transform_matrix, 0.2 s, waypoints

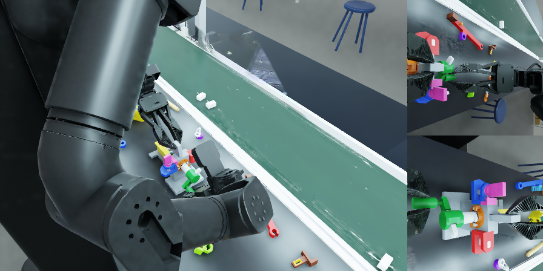R 94 -157 50, -2 70 -71, 100 4 1, 17. L 116 -32 123, 4 -86 -50, -100 -4 0, 12. Camera -169 -601 717, 42 62 -66, 83 -56 0
right matrix: -0.032 0.999 -0.019 0.094 0.710 0.036 0.704 -0.157 0.704 0.009 -0.710 0.050; gripper: 0.017
left matrix: 0.016 -0.999 0.035 0.116 -0.504 -0.038 -0.863 -0.032 0.863 -0.004 -0.505 0.123; gripper: 0.012

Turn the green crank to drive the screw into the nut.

right matrix: -0.027 0.999 -0.025 0.093 0.712 0.037 0.701 -0.155 0.702 0.001 -0.713 0.053; gripper: 0.000
left matrix: 0.020 -0.999 0.037 0.117 -0.506 -0.042 -0.861 -0.032 0.862 -0.002 -0.507 0.123; gripper: 0.000
